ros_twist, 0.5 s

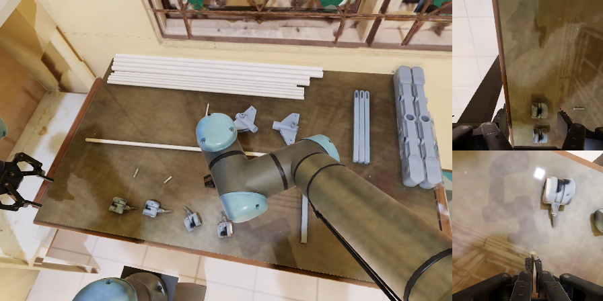R 339 90 78, 0 1 -100, -37 93 0, 5. L 215 562 171, 0 -42 -91, 100 -2 1, 65. Camera 102 -15 811, 42 17 -89, 19 -98 -9

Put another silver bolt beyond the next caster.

right_twist: {linear: {x: 0.044, y: 0.181, z: -0.079}, angular: {x: 0.00, y: 0.00, z: 0.00}}
right_gripper: {position: 0.000}
left_twist: {linear: {x: 0.000, y: 0.000, z: 0.000}, angular: {x: 0.00, y: 0.00, z: 0.00}}
left_gripper: {position: 0.066}
